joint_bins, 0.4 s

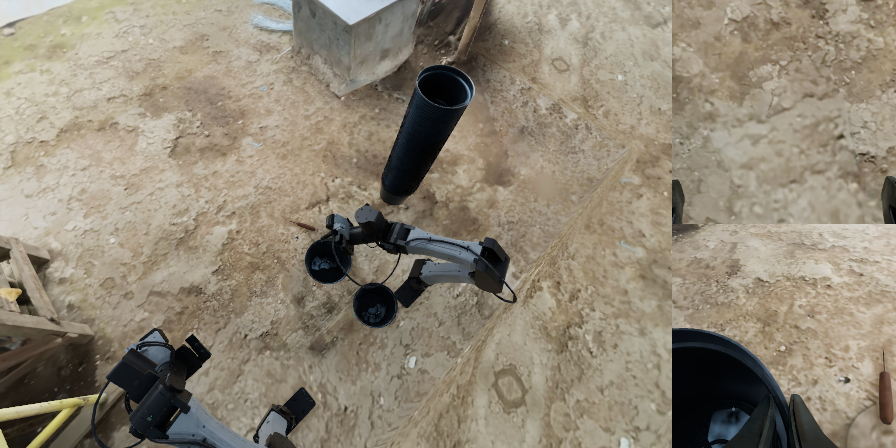R joints 21 59 37 -5 -22 -5, 293 -130 201, 64 65 -42, 68 -73 -9, 9. L joints 13 78 98 -83 5 11, 279 357 299, 46 1 -89, 0 -100 -1, 98. Camera 15 82 1114, 30 -28 -91, -68 -73 0

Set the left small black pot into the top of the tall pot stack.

117 97 166 84 160 143 12 128 128 128 128 128 128 255
